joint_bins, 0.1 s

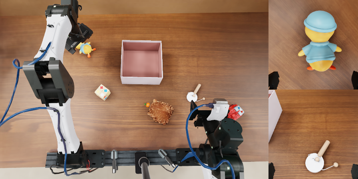R joints -3 1 9 -35 -3 1, 206 -254 129, 89 -1 -45, -3 -100 -4, 92. L joints 1 138 128 -69 -5 -48, 513 274 93, 18 8 -98, 76 -65 9, 86. Camera 61 29 780, 30 -1 -95, -2 -100 0

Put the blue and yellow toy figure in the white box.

128 128 128 128 128 128 255 128 135 140 121 128 128 237
